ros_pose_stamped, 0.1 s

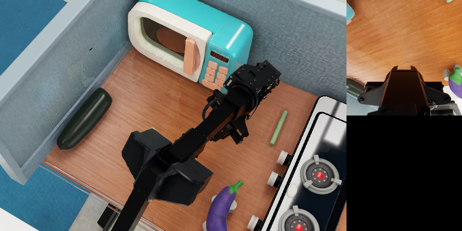R 381 -15 65, -37 29 -89, -48 -87 -8, 22. Camera -11 -160 857, 42 25 -87, 51 -86 0
pose: {position: {x: 0.3814, y: -0.0150, z: 0.0646}, orientation: {x: -0.943, y: 0.231, z: 0.219, w: 0.098}}
gripper: {position: 0.0218}

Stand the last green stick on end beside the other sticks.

pose: {position: {x: 0.3899, y: -0.0224, z: 0.0646}, orientation: {x: -0.966, y: 0.189, z: 0.165, w: 0.060}}
